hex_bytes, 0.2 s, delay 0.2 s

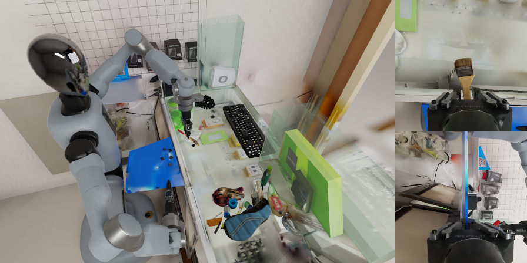R -145 988 638, -13 0 99, 0 -100 0, 4. L -53 896 874, 3 99 -12, 37 -12 -92, 23. Camera 983, 0 70 71, 100 0 0

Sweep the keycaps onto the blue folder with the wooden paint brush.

800800800800800800FFF6A08497FA7CF7167F5FFF
